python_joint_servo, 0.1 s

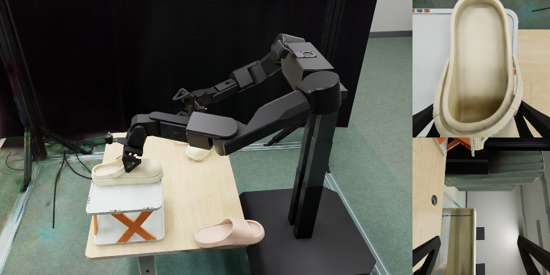R joints -15 48 34 -85 41 -15 -15, 499 -270 204, 82 57 1, -1 0 100, 99. L joints 74 -15 -70 43 68 26 -70, 686 187 245, 33 1 -94, 1 -100 0, 78. Camera 513 1324 1122, -8 -82 -56, -99 10 0
right.servo_j([-0.264, 0.835, 0.602, -1.480, 0.707, -0.257, -0.270])
right.gripper.move(0.099)
left.servo_j([1.296, -0.263, -1.216, 0.752, 1.188, 0.452, -1.227])
left.gripper.move(0.078)

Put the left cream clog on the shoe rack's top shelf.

right.gripper.move(0.100)
left.servo_j([1.294, -0.261, -1.220, 0.754, 1.185, 0.455, -1.228])
left.gripper.move(0.039)
